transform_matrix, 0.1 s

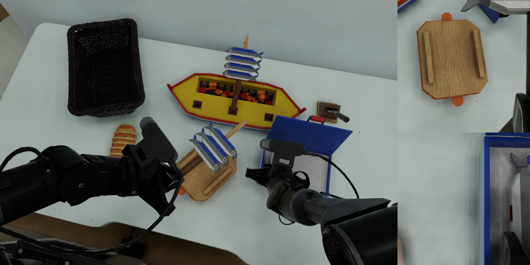R 353 -156 40, 46 0 -89, 2 -100 1, 19. L 234 59 253, 31 -52 -79, -66 -72 22, 13. Camera 116 -16 823, 36 8 -93, 23 -97 0
right matrix: 0.889 0.017 0.457 0.353 0.019 -1.000 -0.001 -0.156 0.457 0.010 -0.889 0.040; gripper: 0.019
left matrix: 0.686 -0.659 0.308 0.234 -0.456 -0.719 -0.524 0.059 0.567 0.219 -0.794 0.253; gripper: 0.013

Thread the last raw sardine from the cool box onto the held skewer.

right matrix: 0.889 0.008 0.457 0.354 0.010 -1.000 -0.003 -0.159 0.457 0.007 -0.889 0.040; gripper: 0.008
left matrix: 0.621 -0.765 0.171 0.241 -0.646 -0.623 -0.441 0.076 0.444 0.164 -0.881 0.230; gripper: 0.000
